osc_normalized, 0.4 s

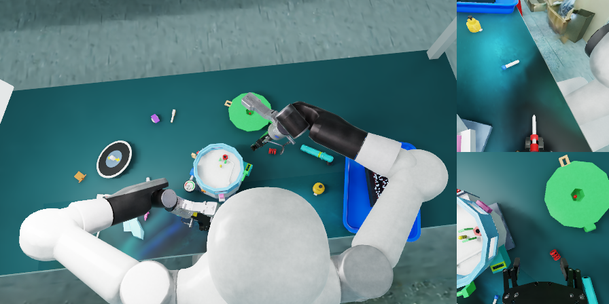R 466 -92 159, 22 23 -95, 64 -77 -4, 69. L 218 89 18, -23 -64 -73, -95 30 4, 13. Camera 8 51 1260, 36 -2 -93, -9 -100 -1

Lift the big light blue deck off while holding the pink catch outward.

[0.000, 0.000, 0.000, 0.000, 0.000, 0.000, -1.00, 0.000, 0.000, 0.000, -0.008, 0.001, 0.000, 0.23]
